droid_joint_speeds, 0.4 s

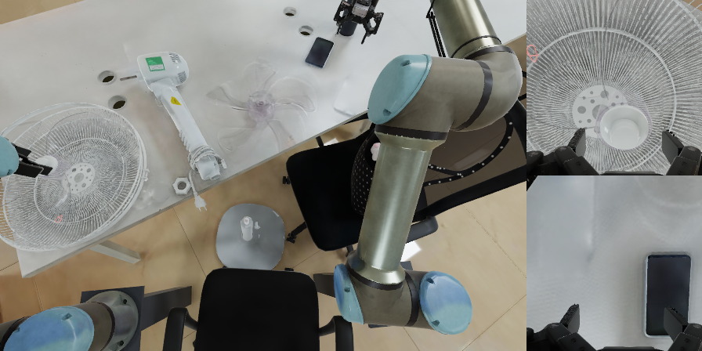R joints 80 -37 41 -95 -91 20, 837 -399 121, 0 0 -100, 49 87 0, 87. L joints 100 -95 126 -128 -100 51, 409 545 137, 15 -14 -98, 65 76 0, 80. Camera 92 2 767, 35 -7 -93, -9 -100 4

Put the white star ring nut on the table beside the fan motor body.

[0.00, 0.00, 0.00, 0.00, 0.00, 0.00, 0.00, -0.45, -0.26, 0.06, 0.23, 0.10, -0.04, 0.08]
